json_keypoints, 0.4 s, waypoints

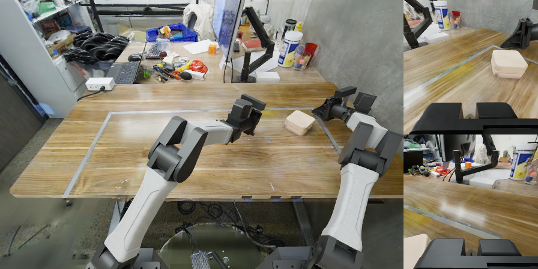R 629 -502 32, 87 41 -26, 42 -91 -5, 0. L 521 -189 46, 67 -65 -36, -70 -72 1, 0. Camera -74 30 620, 69 1 -72, -1 -100 -2
{"right": {"points": [524.0, -551.6, 63.5, 624.6, -493.0, 32.9, 632.9, -511.1, 32.0]}, "left": {"points": [441.1, -110.7, 89.0, 514.0, -196.3, 45.9, 528.0, -182.0, 45.8]}}

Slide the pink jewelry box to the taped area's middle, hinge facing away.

{"right": {"points": [528.2, -542.3, 43.0, 627.7, -480.4, 15.5, 636.6, -498.3, 14.7]}, "left": {"points": [441.1, -110.5, 89.1, 514.0, -196.1, 45.8, 527.9, -181.8, 45.7]}}
